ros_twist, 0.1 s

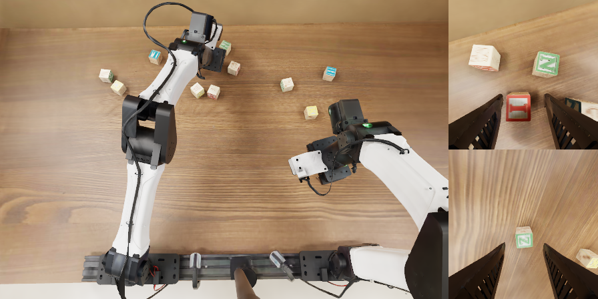R 248 -211 59, 4 12 -99, 96 28 7, 58. L 624 73 22, 55 -17 -82, -31 -95 0, 59. Camera 65 30 786, 31 0 -95, -2 -100 -1

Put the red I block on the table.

right_twist: {linear: {x: 0.000, y: 0.000, z: 0.000}, angular: {x: 0.00, y: 0.00, z: 0.00}}
right_gripper: {position: 0.058}
left_twist: {linear: {x: -0.001, y: 0.003, z: 0.001}, angular: {x: 0.00, y: 0.00, z: 0.00}}
left_gripper: {position: 0.058}
